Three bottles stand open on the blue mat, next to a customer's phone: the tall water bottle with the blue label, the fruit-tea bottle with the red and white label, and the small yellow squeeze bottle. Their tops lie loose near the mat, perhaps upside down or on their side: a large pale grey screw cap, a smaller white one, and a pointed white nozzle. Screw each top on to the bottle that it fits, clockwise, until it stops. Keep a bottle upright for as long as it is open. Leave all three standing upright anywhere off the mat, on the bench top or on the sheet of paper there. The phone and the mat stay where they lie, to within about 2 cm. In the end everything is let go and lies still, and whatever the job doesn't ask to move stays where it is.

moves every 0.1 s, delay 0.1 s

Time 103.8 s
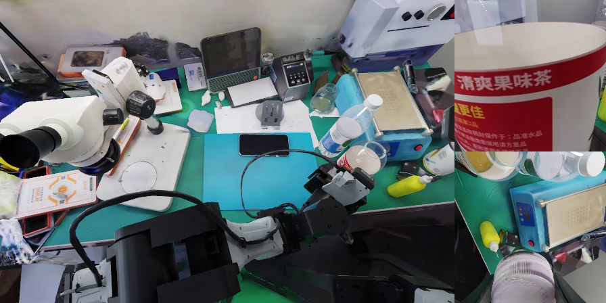C565 R583577289505592540509460591040 L565622292573510568568502426065

L546496492500520500490
L541505492500519500490
L537515491500518499490
L526522491500514500490
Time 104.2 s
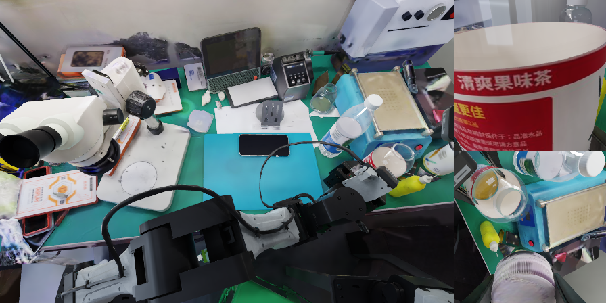C565 R583577289505592540509460591040 L578624291584510554554502416065

L515523492500509500490
L507512494500505499490
L506499496501503496490
R500513502494500501490 L506491497501502494490
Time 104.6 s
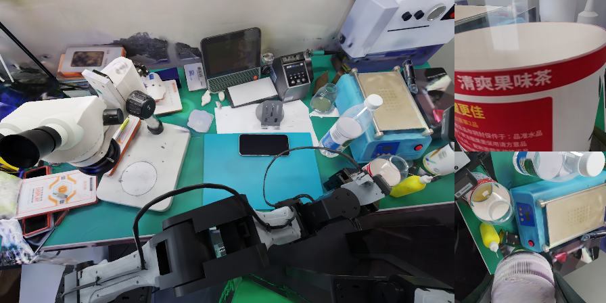C565 R583577289505592540509460591040 L581635289587515547547503412065

R499525504489500502490 L506492498501502494490
R499534505485500502490 L506494498501502495490
R498533504485499502490 L505496498501502496490
R499526502488500502490 L505497498501502496490
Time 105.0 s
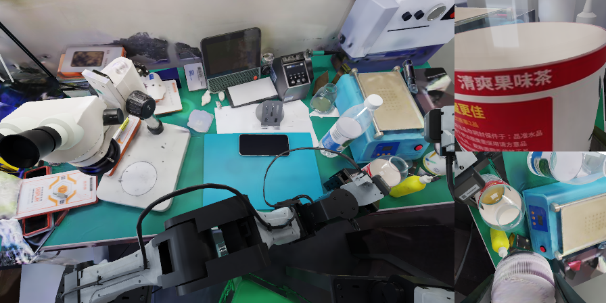C565 R583585290503596528510472595040 L581636289587513547547502412065

R499517501492500501490 L504497498501502497490
R498514500493500501490 L504499498500502497490
R498512500494500501490 L504500498
R498512499494500501490 L504500498
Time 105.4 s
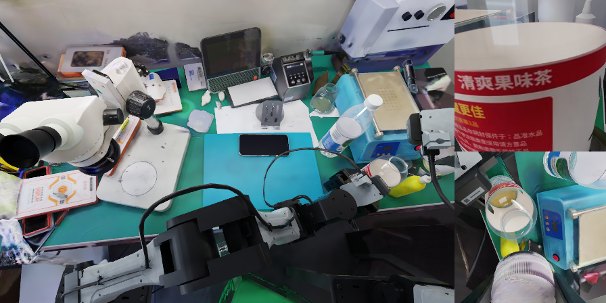C565 R583591291502598519510481598040 L582636289588512547547502412065

R498511499494500501490 L504501498
R498510499495500501490 L503501498
R498509499495500501490 L503502498
R498510498495500501490 L503503498
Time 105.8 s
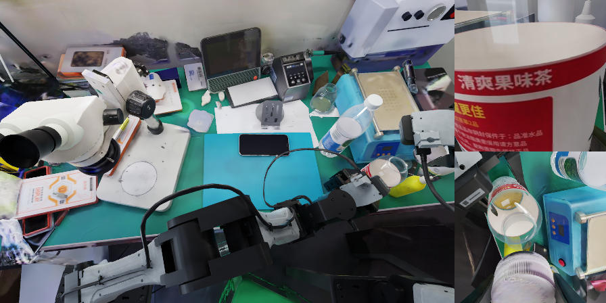C565 R583595291502599514510486599040 L582636289588511547547502412065

R498507498496500501490 L503503498
R498505497497500501490 L503503498
R498502497 L503503498
R498501497 L503503498
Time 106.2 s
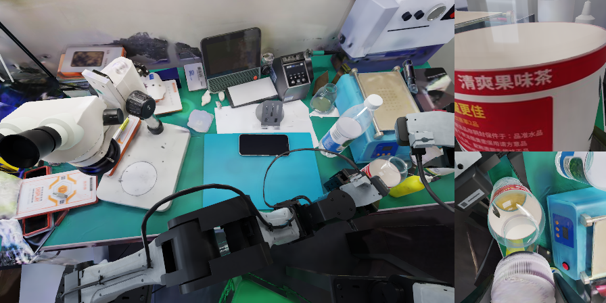C565 R583597291502599511510489599040 L582636289588510547547502412065

R498501497 L503503498
R498501497 L502503498
R498501497 L501503498
R498501497 L501503498
